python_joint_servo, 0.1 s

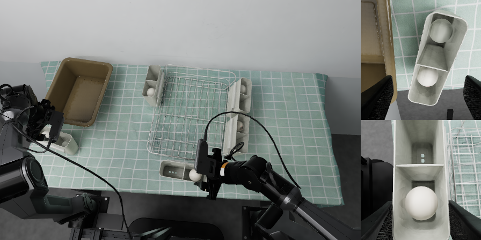R joints 47 60 -39 22 47 -46, 120 -77 178, 8 51 -86, 99 -11 3, 52. L joints 27 92 -66 7 69 115, 254 450 153, 0 12 -99, -100 6 0, 73. Camera -16 -29 908, 40 3 -92, 6 -100 0
right.servo_j([0.821, 1.048, -0.683, 0.386, 0.820, -0.806])
right.gripper.move(0.052)
left.servo_j([0.476, 1.607, -1.151, 0.129, 1.199, 2.014])
left.gripper.move(0.073)

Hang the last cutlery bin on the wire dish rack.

right.servo_j([0.839, 1.058, -0.652, 0.393, 0.776, -0.823])
right.gripper.move(0.036)
left.servo_j([0.492, 1.641, -1.168, 0.161, 1.204, 2.028])
left.gripper.move(0.074)
